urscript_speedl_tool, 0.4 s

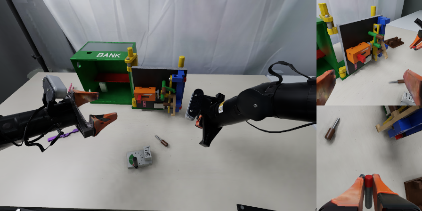R 136 367 294, -24 86 45, 42 -33 85, 11. L -159 286 292, 73 27 63, 65 2 -76, 99. Camera 481, 0 70 72, 100 0 0

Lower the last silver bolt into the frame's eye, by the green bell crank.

speedl(in_tool([0.126, 0.055, -0.045, -0.28, 0.54, 0.35]), a=5) # right
rq_move(255) # right
speedl(in_tool([0.000, 0.000, 0.000, 0.00, 0.00, 0.00]), a=5) # left
rq_move(0) # left
